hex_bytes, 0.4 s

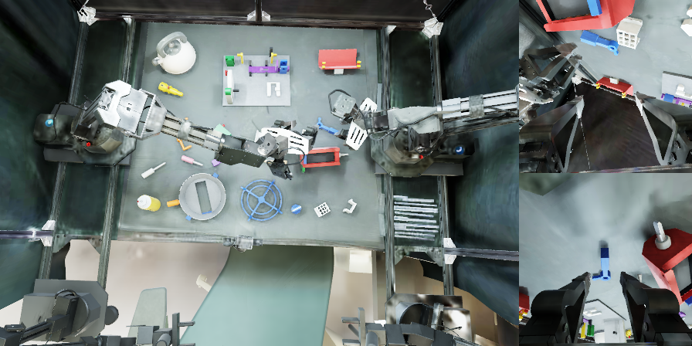R 251 960 319, -41 89 19, -46 -2 -89, 35. L 136 901 310, 61 60 52, -79 48 37, 64. Camera 1016, 0 98 18, 100 0 0

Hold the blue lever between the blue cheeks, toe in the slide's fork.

8008017FB7F57FF7FF6EF800800800800800800000
